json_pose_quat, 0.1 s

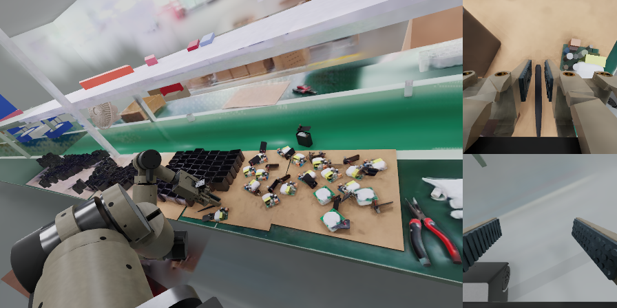R 459 -435 -203, 42 -3 -90, 1 -100 4, 76. L 384 667 21, 35 -23 -91, -56 -83 0, 16. Base. Head 55 50. Camera 286 38 619, 30 76 -57, 72 -57 -39
{"right": {"position": [0.459, -0.435, -0.203], "rotation": [0.019, 0.976, 0.012, 0.217], "gripper": 0.076}, "left": {"position": [0.384, 0.667, 0.021], "rotation": [0.063, 0.934, -0.285, 0.207], "gripper": 0.016}, "base": [0.000, 0.000, 0.000], "head": [0.960, 0.871]}

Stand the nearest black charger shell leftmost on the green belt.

{"right": {"position": [0.459, -0.436, -0.203]}, "left": {"position": [0.383, 0.667, 0.021], "rotation": [0.063, 0.934, -0.284, 0.206], "gripper": 0.022}, "head": [0.959, 0.872]}
